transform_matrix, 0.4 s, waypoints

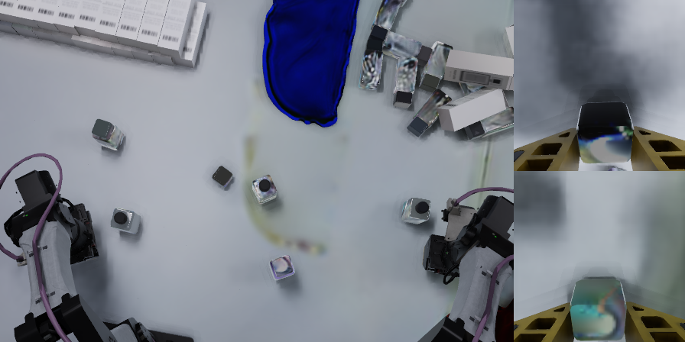R 262 -330 26, -2 1 -100, 1 -100 -1, 31. L 180 349 29, -2 -3 -100, 90 44 -3, 31. Camera 146 10 1259, 18 3 -98, 17 -98 0
right matrix: 1.000 0.006 -0.018 0.262 0.006 -1.000 0.006 -0.330 -0.018 -0.006 -1.000 0.026; gripper: 0.031
left matrix: -0.443 0.896 -0.024 0.180 0.897 0.442 -0.026 0.349 -0.013 -0.033 -0.999 0.029; gripper: 0.031

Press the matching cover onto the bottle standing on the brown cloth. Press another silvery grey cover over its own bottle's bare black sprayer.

right matrix: 0.999 -0.023 0.048 0.286 -0.022 -1.000 -0.020 -0.312 0.048 0.019 -0.999 0.106; gripper: 0.000
left matrix: -0.233 0.970 0.068 0.192 0.972 0.232 0.035 0.333 0.018 0.074 -0.997 0.107; gripper: 0.000
